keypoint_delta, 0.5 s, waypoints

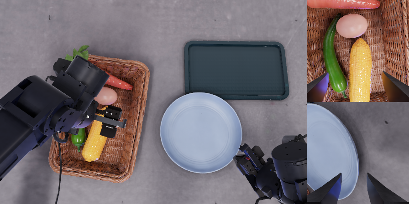R 196 691 48, -34 86 37, 58 50 -64, 33. L -131 638 146, 7 98 18, 96 -1 -28, 68. Camera 754, 0 96 27, 100 0 0

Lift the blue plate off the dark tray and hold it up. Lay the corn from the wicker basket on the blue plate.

R499500500501504495496498500 L502501500491503493501501493
